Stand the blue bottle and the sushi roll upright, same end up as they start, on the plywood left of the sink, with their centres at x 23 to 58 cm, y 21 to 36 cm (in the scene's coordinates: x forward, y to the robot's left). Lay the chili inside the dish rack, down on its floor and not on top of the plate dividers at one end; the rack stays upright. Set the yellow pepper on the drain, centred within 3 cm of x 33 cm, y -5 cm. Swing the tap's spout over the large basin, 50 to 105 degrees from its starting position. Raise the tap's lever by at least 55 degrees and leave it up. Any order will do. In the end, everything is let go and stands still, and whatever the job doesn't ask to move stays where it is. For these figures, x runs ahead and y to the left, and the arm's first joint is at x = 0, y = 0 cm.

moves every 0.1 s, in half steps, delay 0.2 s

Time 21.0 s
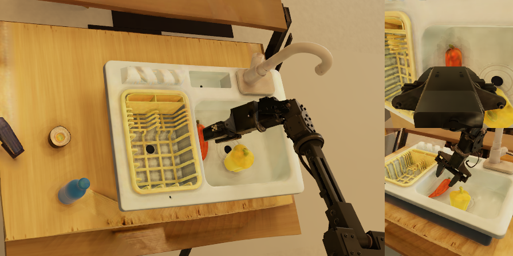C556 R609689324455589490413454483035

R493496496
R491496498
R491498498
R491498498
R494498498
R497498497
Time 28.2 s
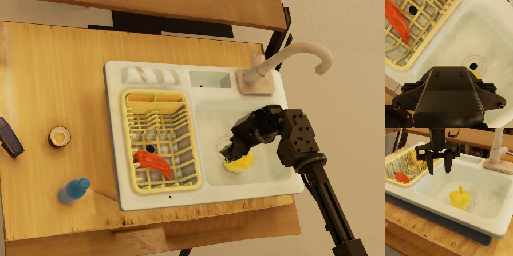C556 R617677317500600500438500422030

R543516504
R523518501
R510512500
R506504499
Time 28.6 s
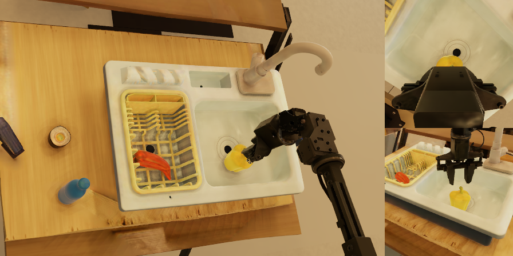C556 R626680319500600501436501423030

R506500499
R506498499
R506498499
R504498501
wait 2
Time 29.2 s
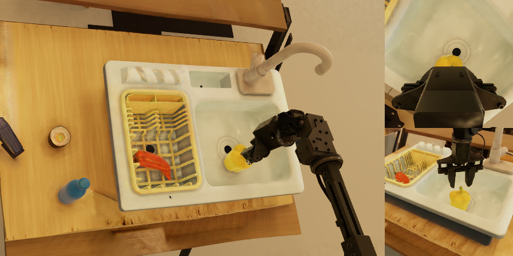C556 R627681319500600501436501424030

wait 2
R500512500
R503524500
R504528498
R504524498
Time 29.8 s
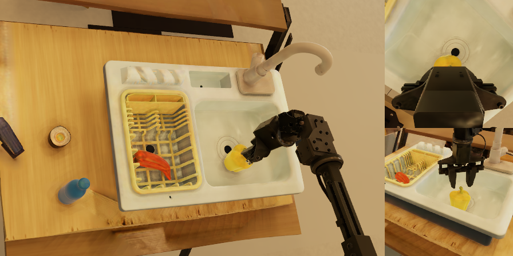C556 R627683319500600502435502424030

R501514498498498499470
R500506500498498499470
R500502500500500500484
R500502500500500500495
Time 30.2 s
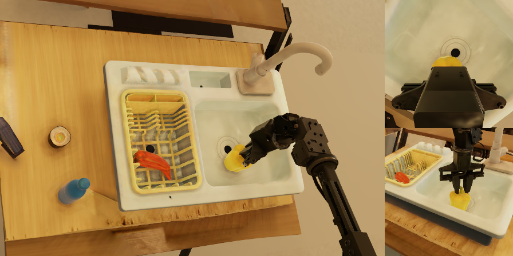C556 R628685319500600501436501424006

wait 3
R500480500
R499458502
R497464500
R497480503
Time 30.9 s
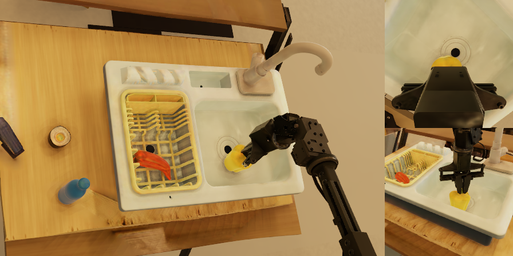C556 R628684319500600499436500424005

R498492499
R498494499
R498494499
R498494499
R498494499
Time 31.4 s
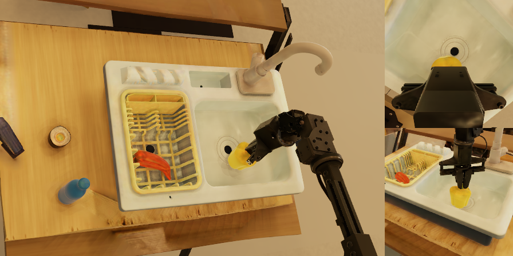C556 R628682319500600501436501424005

R500496500
hold
hold
hold
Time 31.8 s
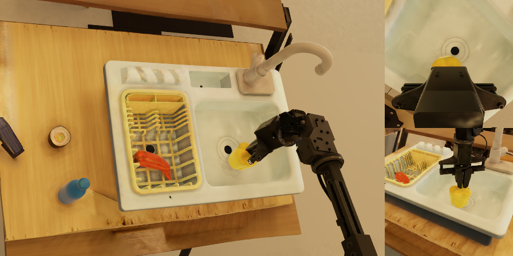C556 R628681319500600501436501424005

R494502513
R488504527
R490516534
R487532531
R490532515
R496528502
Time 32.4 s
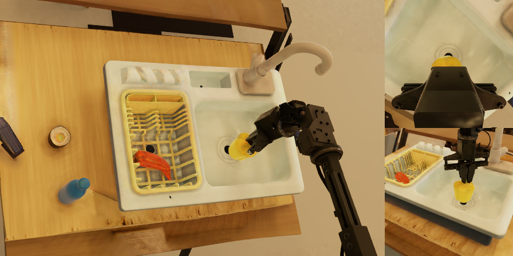C556 R627682325500600501436501423005

R497518500500500500520
R497512500500500500520
R497508500500500500513
R497508500
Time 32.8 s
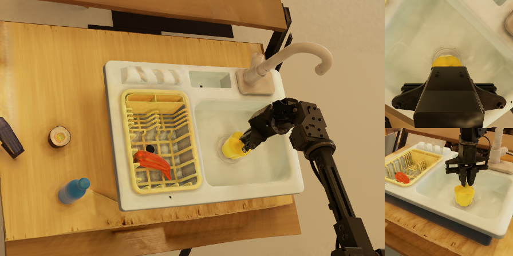C556 R627684325500600501436501423021

R498510499
R496510499
R497506500
R497504500
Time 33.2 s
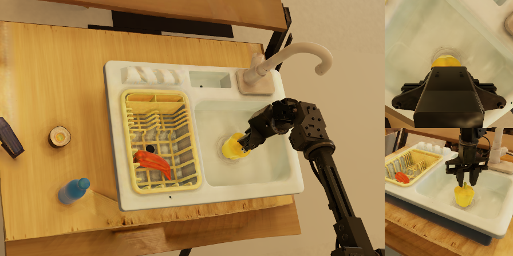C556 R627685325500600501437501423023

hold
hold
hold
hold
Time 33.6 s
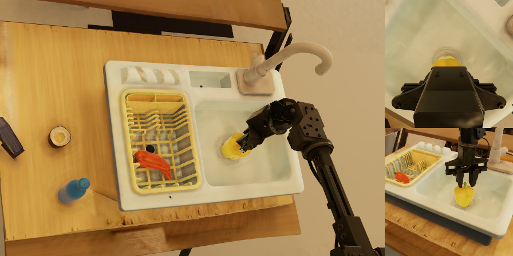C556 R626685325500600501437501423023

hold
R504468501
R509438502502502501500
R522408508520512514500
R535386514538524526500
R571396515550534536512
R600416518556538542512
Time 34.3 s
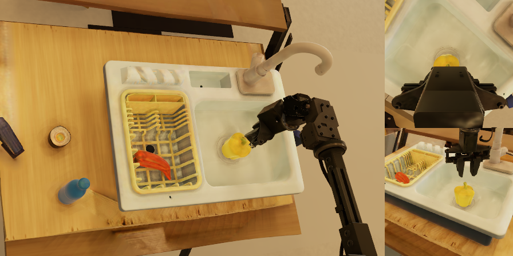C556 R628672326492599511431503428023

R613434526553542539511
R613446533550540536506
R571458559540532530500
R536466579531524523500
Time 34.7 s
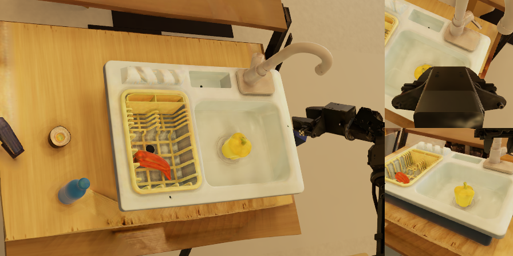C556 R645657333471581551415503448039

R499486582514510511500
R482496576
R472498560500496497500
R474502541
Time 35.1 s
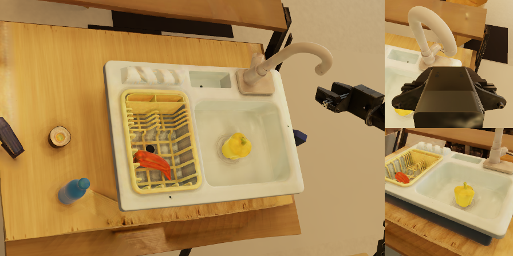C556 R649652348471570565409500459039

R488500521
R496498507
R502496501
R500494500
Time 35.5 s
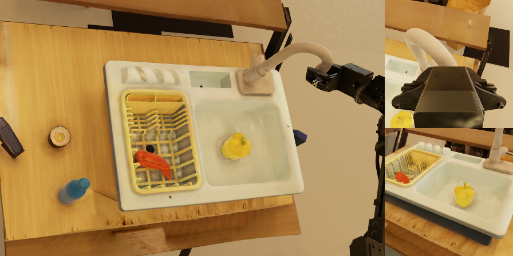C556 R645653353470571564410501457039

R500494500
R500494500
hold
hold
hold
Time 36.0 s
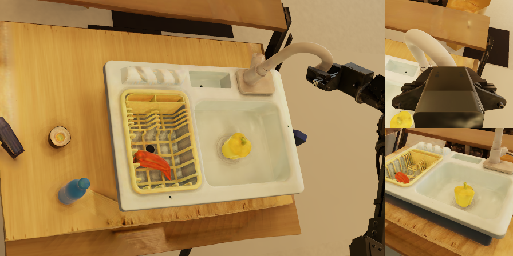C556 R645652353471571564410501457039

hold
R488498483500504500500
R477498462500510500500
R466494451503514500500
R458488447503514500500
R446490455503514500500
R435490462503512500500
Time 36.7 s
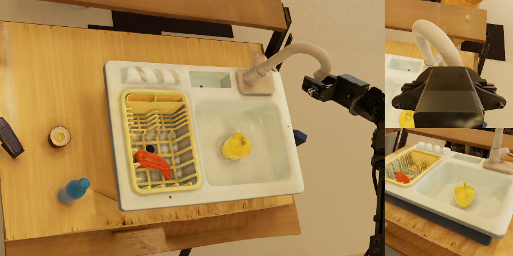C556 R642653345479571567405500469039

R428492471503510500500
R420492481503506500500
R431494489503500500500
R447498495501498498500
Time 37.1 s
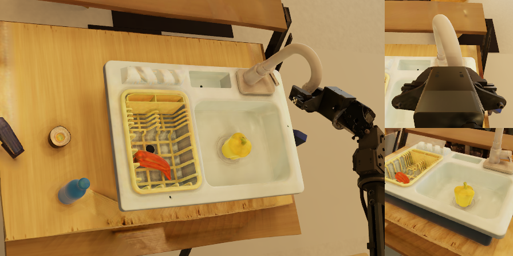C556 R632652340488571569402501482040

R468498497
R481500498
R491498498
R496498499
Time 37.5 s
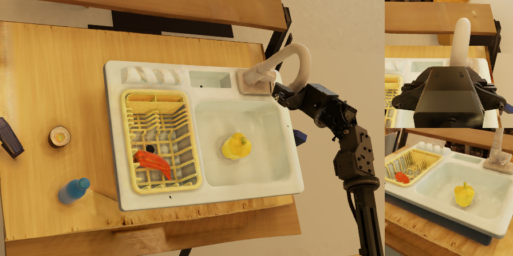C556 R626652339488571569402501481040

R494500498
R494500498
hold
hold
hold
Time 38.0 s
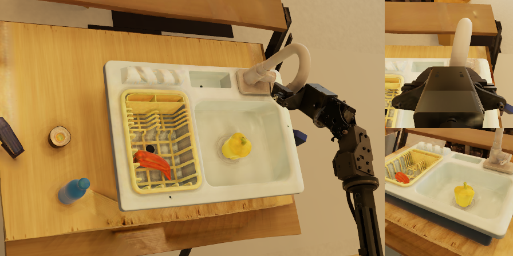C556 R626652339488571569402501481040

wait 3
R514510483
R527524465500502503500
R543550473500502503488
R557570490499504502488
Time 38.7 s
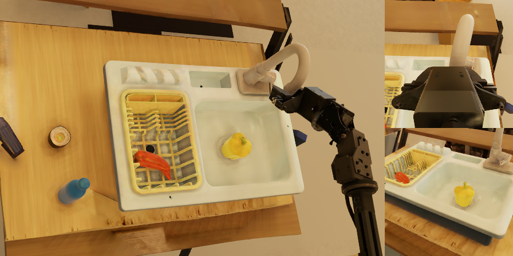C556 R625654336486571569402501479040

R562584513496506502471
R561594530494504501477
R549596532494504501484
R537592528494506501500
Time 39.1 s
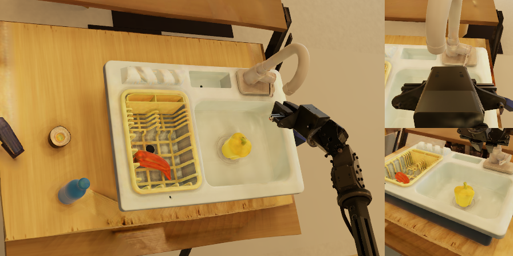C556 R633667338484569571403502477004

R520566532496504502500
R509542536
R509522530
R509512520500500500500
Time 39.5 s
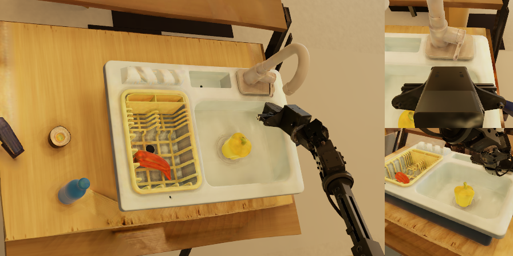C556 R637681344485571569402501478000

R508508509
R506504505
R507504504
R507504504
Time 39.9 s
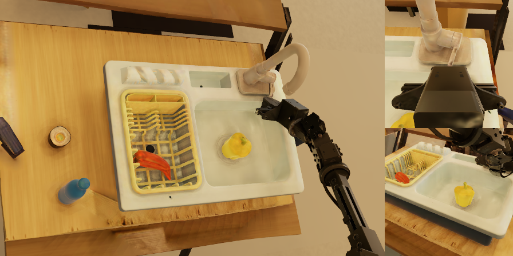C556 R637682346485571569402501479000

R507502504
R507502504
R506502502
R504500501
hold
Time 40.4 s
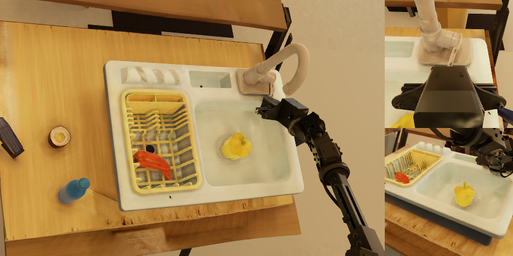C556 R637682346485571569402501478000

hold
R510486498
R514472496500502500500
R510466500
R503462505
R500464510
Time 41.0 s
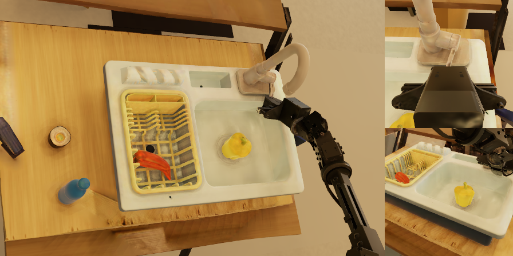C556 R638680346485572568402500478000

R498472512
R499476514
R499474517
R498480519
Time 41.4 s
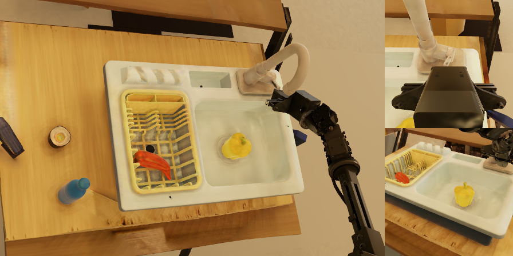C556 R639674349486570570402501480000

R499488517
R498496509
R495500503
R496500499
